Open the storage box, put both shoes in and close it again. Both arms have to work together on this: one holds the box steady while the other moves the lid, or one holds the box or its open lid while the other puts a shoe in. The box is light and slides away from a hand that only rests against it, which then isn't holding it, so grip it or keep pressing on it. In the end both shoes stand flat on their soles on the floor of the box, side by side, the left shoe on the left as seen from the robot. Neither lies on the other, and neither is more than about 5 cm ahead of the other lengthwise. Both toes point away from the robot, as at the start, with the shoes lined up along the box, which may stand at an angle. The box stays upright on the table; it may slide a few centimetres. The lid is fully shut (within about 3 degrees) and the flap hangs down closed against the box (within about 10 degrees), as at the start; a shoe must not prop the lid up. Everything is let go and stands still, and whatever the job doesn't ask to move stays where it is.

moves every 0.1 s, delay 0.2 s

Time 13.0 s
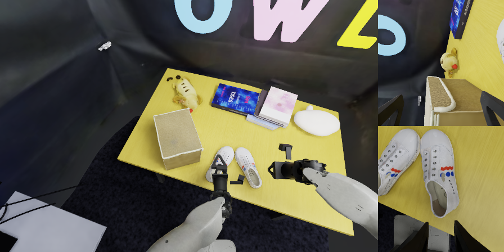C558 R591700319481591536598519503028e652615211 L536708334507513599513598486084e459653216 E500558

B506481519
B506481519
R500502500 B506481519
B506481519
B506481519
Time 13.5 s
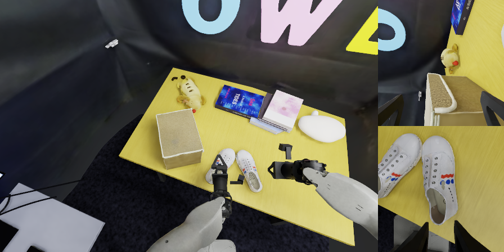C558 R589699319481591536598519504028e652614211 L534707333506513599513598487084e458652215 E500558

B506481519
R500502499 B505481518
R500502499 B505481518
R500502499 L500502500 B505481518
R500502500 B506481519
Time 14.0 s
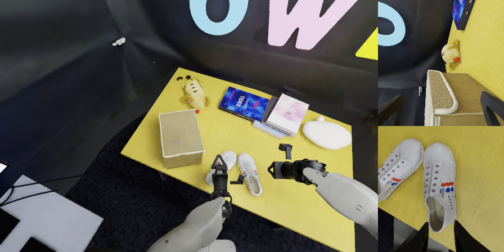C558 R591698319481591536598519504028e653613211 L536706334506513599513598486084e460651215 E500558

R500502500 B506481519
R499502500 B506481519
R499502499 B505481519
R500502500 B505481519
R500502500 B505481519
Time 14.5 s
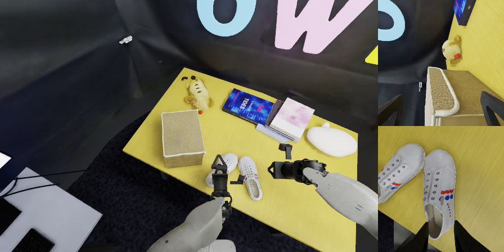C558 R590700322481591536598519503028e652614213 L535707337507513599513598486084e459653218 E500558

L500502500 B506481519
R500502500 B506480519
R500502500 B506480518
R500502500 L500502500 B505480518
R500502500 L500502500 B505481518
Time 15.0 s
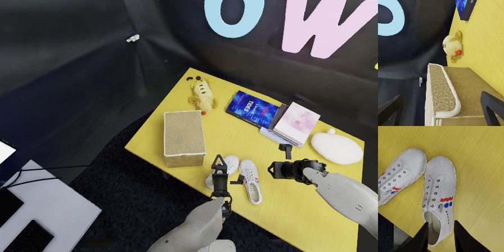C558 R587701316481591536598519504028e649615208 L532708331506513599513598486084e455653212 E500558

B505481519
L500502500 B505481519
R500502499 B505481519
R500502500 L500502500 B506481519
B506481518
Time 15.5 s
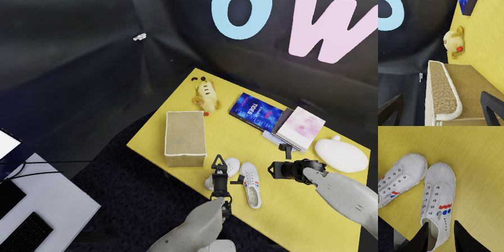C558 R590699321481591536598519504028e653614213 L535707336506513599513598487084e460652217 E500558

B506481518
L500502500 B505480519
L500502500 B505480519
B505480519
B505480519
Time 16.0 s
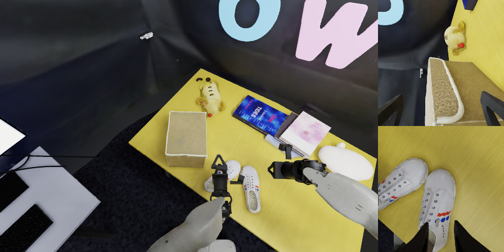C558 R589699318481591536598519503028e651614209 L534707332507513599513598486084e457652214 E500558

B505481518
B505481518
B505481519
L500502500 B505481519
L500502500 B505481519
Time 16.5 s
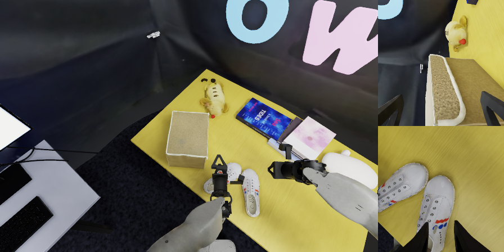C558 R584702319481591536598519503028e645617210 L529710334507513599513598486084e452655216 E500558

B505481519
B505480519
L500502500 B505480518
L500502500 B505480519
L500502500 B506480519
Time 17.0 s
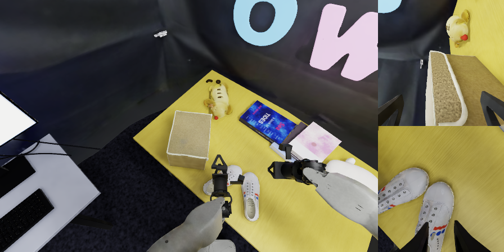C558 R592700316481591536598519503028e653615207 L537708331507513599513598486084e460653213 E500558

L500502499 B506481519
L500502500 B505481519
R500502499 B504485513
R500502499 B502490507
R500502499 L500502500 B501494503
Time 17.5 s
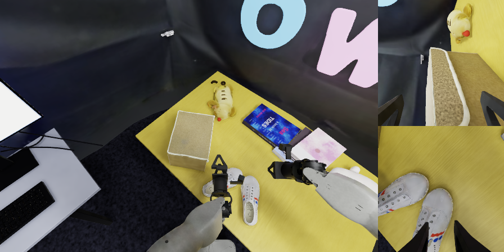C559 R587698313481591536598519503028e647613204 L532706328507513599513598486084e454651211 E500558

R500502500 L499502500
R500502500 L499502500
R500502500 L499502500
R500502499
L494508505500498500500
L488514511500496500500
L485517515500496500500
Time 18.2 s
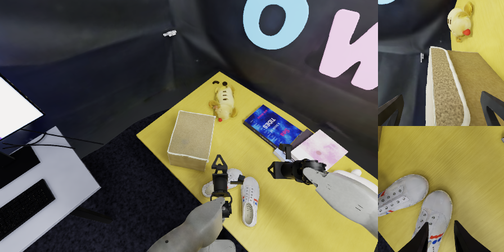C559 R587698313481591536598519502028e647613204 L532706328507513599513598486084e455651211 E500558

L488515513500497499500
L493508511500497500500
R500502500 L493504511
L495502509
L493502509e504502500
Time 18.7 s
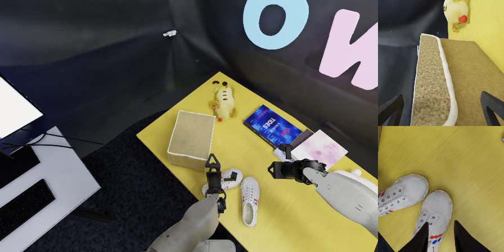C559 R587698313481591536598519502028e647613204 L525713333502514599513598486084e458651213 E500558

L494503506e504502498
L496504503
L500503502
L498503503
L497503503
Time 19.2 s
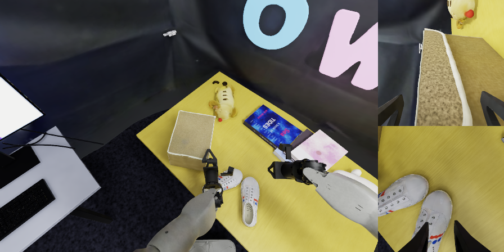C559 R587698313481591536598519502028e647613204 L522712338501512599514598488084e458651214 E500558

L497503503
L496503503
L497503502
L497502502
L498502501
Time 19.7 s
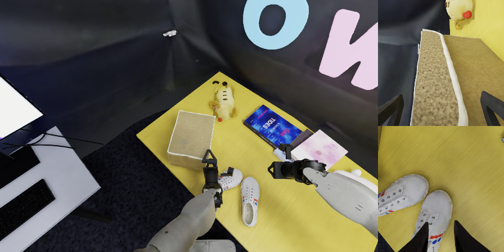C559 R587698313481591536598519502028e647613204 L522713338501513599514598487084e458651214 E500558

L498502501
L498502501
L499502501
L499502501
hold
L500502500
L500502499
L500502500
L500502500
L500502499
L500502500
L500502500
R500502500 L500502500
L500502500
L500502500
L500502500
hold
L500502500
L500502500
R500502500
L500502500
L500502500
R500502500 L500502500500500500460
L500502500500500500460
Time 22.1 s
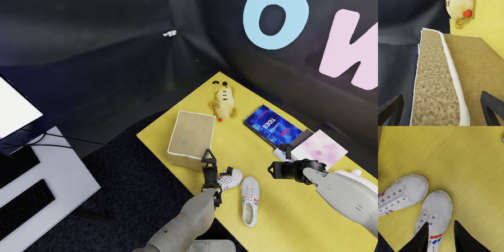C559 R587698313481591536598519502028e647613204 L521713339501513599513598487084e458651215 E500558

R500502500 L500501500500500500460
L501506499498500500460
L501506499498500500460
L501506499499500499460
R500502500500500500509 L501493499497500493490
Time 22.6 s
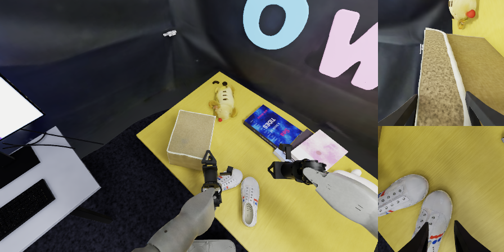C559 R587698313481591536598519502028e647613204 L521712339501511599514598489051e457651215 E500558

R500502500500500500509 L500481499496500487490
R500502500500500500505 L498469501496500481490
L496467498497500480490
Re505495505 L494469498497500481490
Re506494506 L493471498496499482490
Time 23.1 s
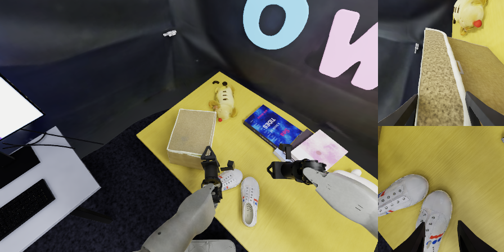C559 R587698313481591536598519502036e647613204 L522704340504516599528595484051e454651212 E500558

R502500501 L490469499496499482490
R502500502 L488469500496500481490
R499502500 L485470500496500480490
R499503499 L483471500497499481490
R486505495500506503500 L481472500497499481490
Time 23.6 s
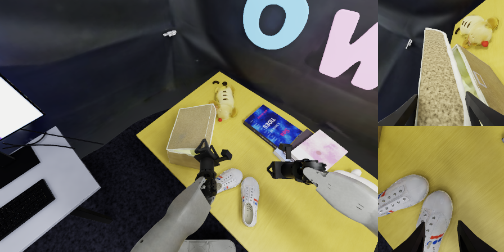C559 R587698313481591537598520502036e648612205 L517686341511521597560576476051e446651204 E500558

R474508491501512504500e486518490 L480473501497499481490e484499490
R462513484501514506500 L480477502497500482490e485499492
R454515480500514508500 L480480502497500485490
R466513484499511506500 L486487500498499490490
R468510487500511505500 L484487501498498488490
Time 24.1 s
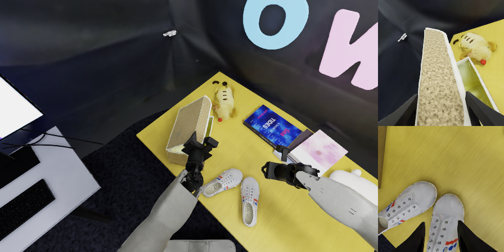C559 R579699312484589543596524487036e643617202 L507672343519524595581551471051e440650199 E500558

R467510487501514505500 L480484502498499485490
R471508489501512505500 L481488501498499487490
R466510486500511506500 L481489501498499488490
R465511486500514505500 L478488503497498486490
R471510488500511504500e467523482 L480492503498498488490
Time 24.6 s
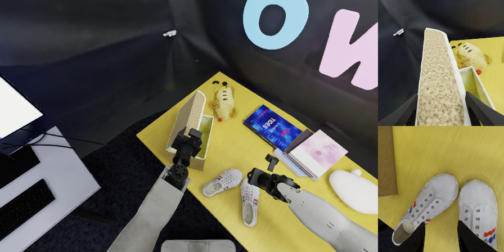C559 R564703307486587548589532467036e631628195 L499665345525524594590530468051e437649196 E500558

R464510486500511506500e463523480 L479492502498498488490
R464511485500514506500 L473491504497498485490
R474508490500510504500 L478495503497498488490
R473512490500509504500 L481497502498498490490
R474518489500512504500 L478496503498499488490e493500497
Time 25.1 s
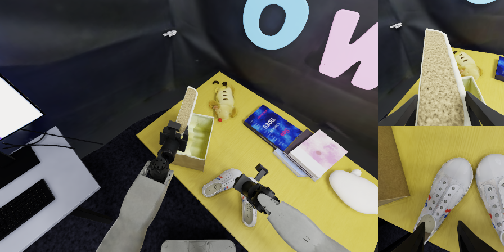C559 R550706302491585551577539449036e615637187 L488659347531522593594505467051e436649194 E500558

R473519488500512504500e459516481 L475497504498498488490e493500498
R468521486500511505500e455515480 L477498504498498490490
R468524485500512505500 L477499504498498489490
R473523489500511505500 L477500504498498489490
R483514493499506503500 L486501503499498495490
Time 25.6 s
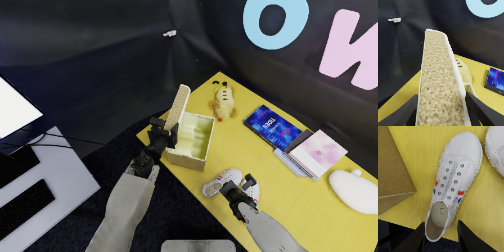C559 R539712298496584554565543437036e600643181 L480657348535520591593487467051e433648193 E500558

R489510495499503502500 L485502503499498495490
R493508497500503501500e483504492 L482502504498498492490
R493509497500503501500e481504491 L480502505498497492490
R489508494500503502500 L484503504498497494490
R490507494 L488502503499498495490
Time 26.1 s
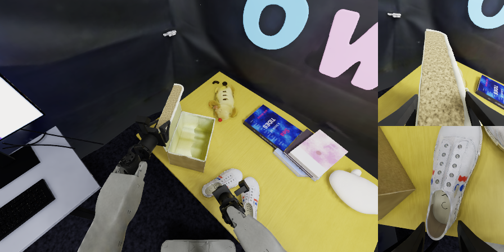C559 R533719296500584555555546430036e589645177 L471657350539517590589469467051e433648193 E500558

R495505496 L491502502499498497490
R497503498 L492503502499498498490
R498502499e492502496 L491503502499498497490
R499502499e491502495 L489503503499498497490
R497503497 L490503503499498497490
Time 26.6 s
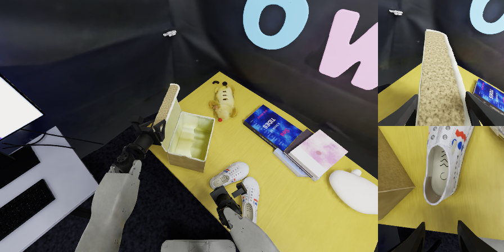C559 R531720295500584555553547429036e585646175 L467657351540516590587462468051e433648193 E500558

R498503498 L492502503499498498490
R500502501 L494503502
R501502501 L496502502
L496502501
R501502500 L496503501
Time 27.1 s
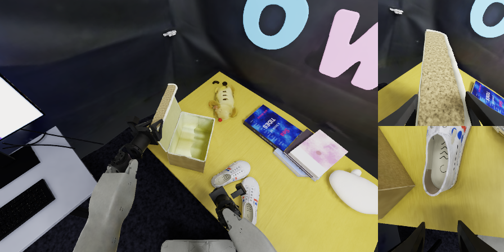C559 R530720294499584555552547429036e583646174 L465657351541515590585458469051e433648193 E500558

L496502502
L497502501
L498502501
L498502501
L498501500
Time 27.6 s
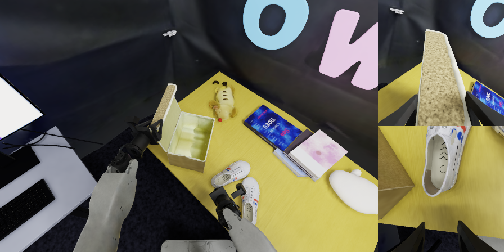C559 R530720294499584555553547429036e583646174 L465657351540515590585458469051e433648193 E500558

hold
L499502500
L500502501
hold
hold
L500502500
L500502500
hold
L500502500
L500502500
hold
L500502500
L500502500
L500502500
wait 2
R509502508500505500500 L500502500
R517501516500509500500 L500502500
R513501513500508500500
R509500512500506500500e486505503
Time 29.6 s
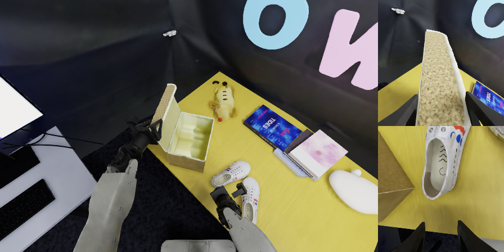C559 R532720296501584555550547427036e582646174 L464657351540515590585457470051e433648193 E500558

R510501511499506500500e484505502
R508502510499506501500
R506502508500505501500
R506502507500504500500 L500502499
R507501508500504500500 L500502500
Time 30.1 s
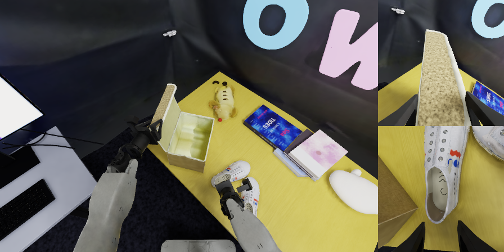C559 R538720301507584554542547422036e576647176 L464657351540515590585457470051e433648193 E500558

R503501505e487503500
R503501505500502500500e485503499
R502502504499503500500 L500502499
R502503502499503500500
R502503503
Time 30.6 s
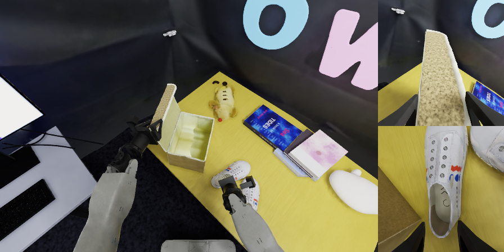C559 R542719305511583554537547420036e573648177 L464657351540515590585457470051e433648193 E500558

R502502502
R502501502e493502499
R501501502e494502499
hold
R498502499
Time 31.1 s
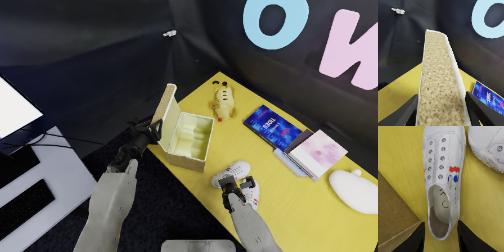C559 R543720306512584553536547419036e571648177 L464657351540515590585457470051e433648193 E500558

hold
R501502500
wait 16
L500502500
hold
R499513505496500500500
R499524509492500500500
R499528513491500501500
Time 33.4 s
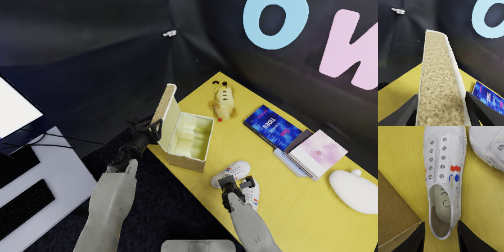C559 R542721305512584553536546419036e569648178 L464657351540515591585457470051e433648193 E500558

R500523516494500501500e481507524
R500514511497500500500e483504514
R498514505
R496517501498500501500
R501515501
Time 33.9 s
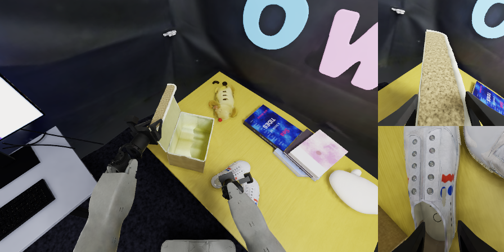C559 R544731309512590543536536414036e564650186 L464657351540515591585457470051e433648193 E500558

R500509504
R500508505
R500508505
R502509503
R501507503499500500500
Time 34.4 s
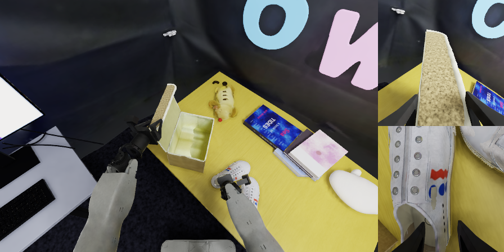C559 R544738309512591541536534413036e564650188 L464657351540515591585457470051e433648193 E500558

R501507503
R501507504
R500505504
R500503503
R499500503
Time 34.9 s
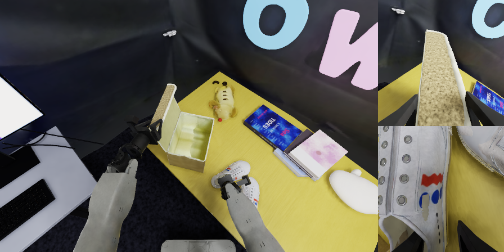C559 R545741309512591539536533413036e563650190 L464657351540515591585457470051e433648193 E500558

R499500503
R499500503
R499501503 L500502500
R499501502
hold
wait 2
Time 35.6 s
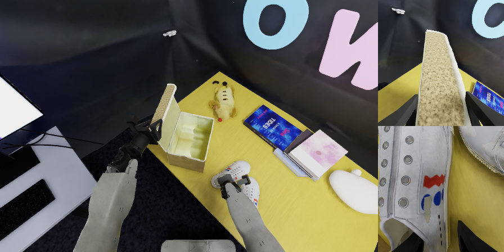C559 R544741309512591540536533413036e563651191 L464657351540515591585457470051e433648193 E500558

hold
hold
L500502500
hold
hold
hold
L500502500
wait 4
L500502500
L500502500
hold
L500502500
hold
R500502500500500500463
R500501500500500500463
R501502499499500500478
R501502501500500500494
R501501501500500500494
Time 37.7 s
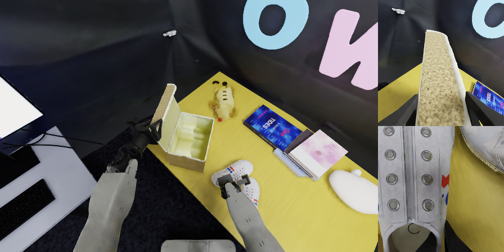C559 R544741309512591539536533413007e563651191 L464657351540515591585457470051e433648193 E500558

R501501501501500500494
R501490501501499499494
R500478501502498499494
R500464503506493497494
R502459503509488495494 L500502500
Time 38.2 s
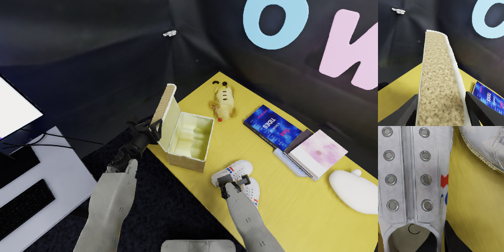C559 R544739309511591539536533413007e564650189 L464657351540515591585457470051e433648193 E500558

R502459501510486495494e515497477
R505460501510486494494e512497477
R501459500510487494494
R497458499510485495494
R501455502512484494494
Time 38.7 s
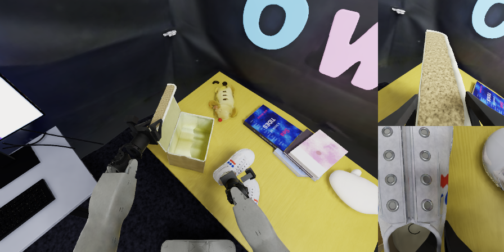C559 R545721310509585552554540426006e570649181 L464657351540515591585457470051e433648194 E500558

R505454503512484493494e523494483 L500502500
R505457502511485493494e519494484
R500458501510487495494
R489466507508484496494
R489471517507483494494
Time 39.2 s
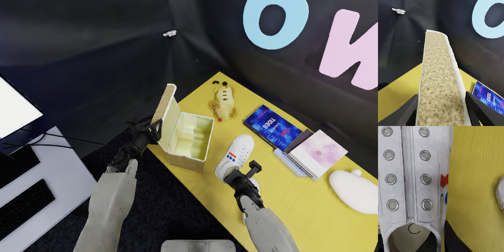C559 R545700311501574568575544451006e582645173 L464657351540515591585457470051e433648194 E500558

R484481528505486494494e507508527
R480486535504488495494e495511534
R474491536502489497494
R482493523501493499494
R485494524501493498494
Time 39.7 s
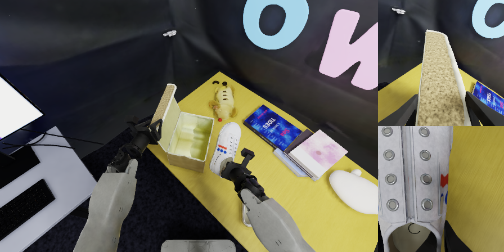C559 R537690319487570570590538478006e590646182 L464657351540515591585457470051e433648194 E500558

R481496527501491496494
R475495534501489496494
R483491528502493498494e492506528
R484491528502493498494
R480495529501491497494
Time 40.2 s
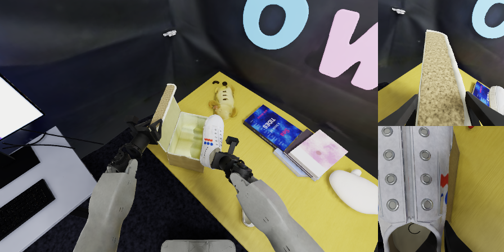C559 R527690329480572566594533493006e588649197 L464657351540515591585457470051e433648194 E500558

R475497532501489497494 L500502500
R483491527502493498494
R485490525502494498494
R485494522501494498494
R484496521501493498494
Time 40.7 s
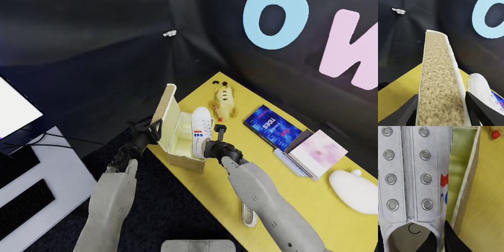C559 R519690339474574562596529506006e586649211 L464657351540515591585457470051e433648194 E500558

R486493518502495499494e504497527
R489493516502496499494e506496525 L500502500
R495494513
R499496512501499499494
R497497510501498499494
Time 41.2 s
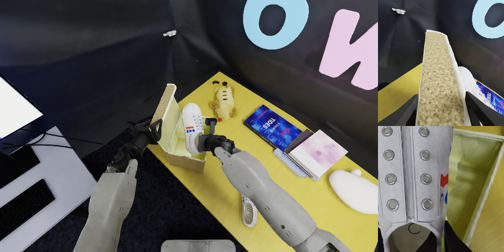C559 R511690347470575559595526516006e586647223 L464657351540515591585457470051e433648193 E500558

R495497509e507497516
R494495510502498500494e508496517
R495494511501497500494
R499496512
R499495509
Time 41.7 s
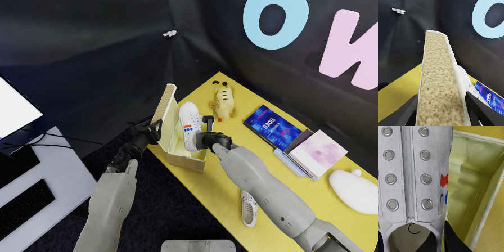C559 R509690349468576557595525520006e588646229 L464657351540515591585457470051e433648193 E500558

R498496504e504499505
R498497502e504500504
R499496503
R500496504
R499496504
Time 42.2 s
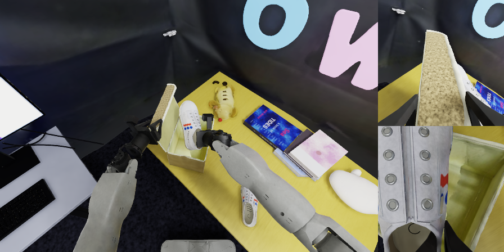C559 R509690351468576556595524521006e588645232 L464657351539515591585457470051e433648193 E500558

R500497504 L500502499
R500498503
hold
hold
hold
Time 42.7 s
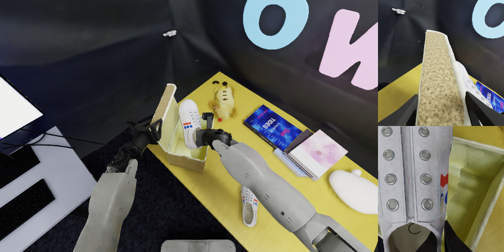C559 R509689352468576557595525520006e589645232 L464657351539515591585457470051e433648193 E500558

hold
hold
L500502500
hold
R501502500
R501502500
L500502500
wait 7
R497510499499498500494
R494518499498495500494
R496530499495498496494
R499537498493501494494
R497528497495501495494e493501508
R492523496493501496494e491500512
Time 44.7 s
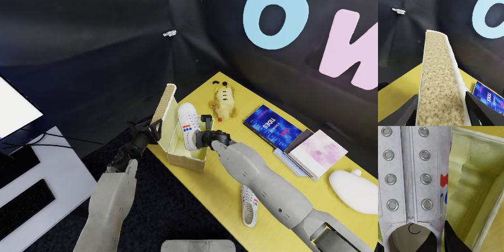C559 R509696352469579553595523522006e588644234 L464657351539515591585457470051e433648193 E500558

R493524497490502496494
R495526499488503495494
R493525497488503495494
R487522497490505497494e476500513
R483521498492508499494e474500512
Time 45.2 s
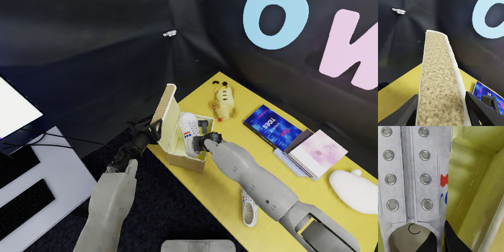C559 R509709350480589541598516514006e580644239 L464657351539515591585457470051e433648193 E500558

R484519500493509499494
R483519498492510498494
R481523498493509498494
R480525498495508498494
R483527498495507497494
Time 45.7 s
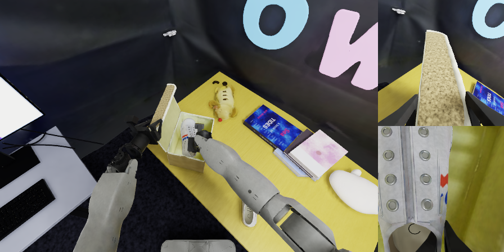C559 R505719350490594531599512496006e567643244 L464657351539515591585457470051e433648193 E500558

R486529499495506495494
R489526500497504495494
R490521501499502495494
R493512501
R493512499498500498494
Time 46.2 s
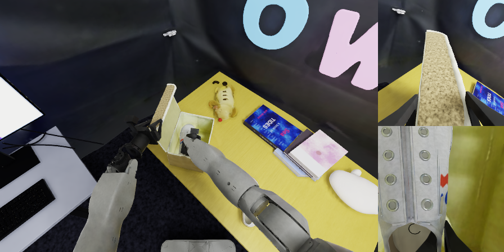C559 R500732350500597526598505483006e552640250 L464657351539515591585457470051e433648193 E500558

R494513500498501498494
R495512500499501497494
R493509499
R493508499499500499494
R495509499498501498494
